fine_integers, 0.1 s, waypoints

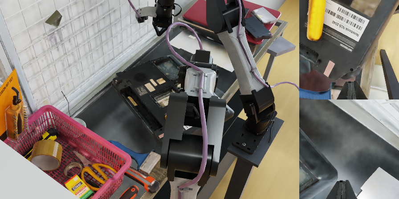R 467 -375 122, 17 0 -98, 54 -84 9, 0. L 163 -67 126, 22 -16 -96, -97 -8 -21, 0. Camera -117 488 875, 40 -55 -73, -81 -58 -1
46712,-37464,12238,29567,8772,2582,0,16278,-6674,12562,-22479,21011,-4263,0

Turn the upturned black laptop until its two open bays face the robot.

47738,-37795,12472,29613,8533,2032,0,14254,-5194,12557,-23002,19842,-3581,0
